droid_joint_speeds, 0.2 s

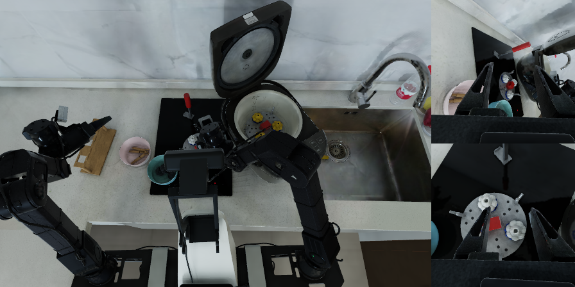R joints 47 116 -62 -28 -26 5, 394 -12 306, 68 29 -67, 39 -92 -1, 51. L joints 21 95 -36 -56 -61 -42, 409 313 417, 71 -66 -27, -20 -55 81, 51. Camera 20 -43 1116, 39 0 -92, -3 -100 -1

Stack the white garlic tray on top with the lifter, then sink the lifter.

[0.06, 0.17, -0.95, 0.36, -0.22, -0.09, 0.49, 0.00, 0.00, 0.00, 0.00, 0.00, 0.00, 0.51]
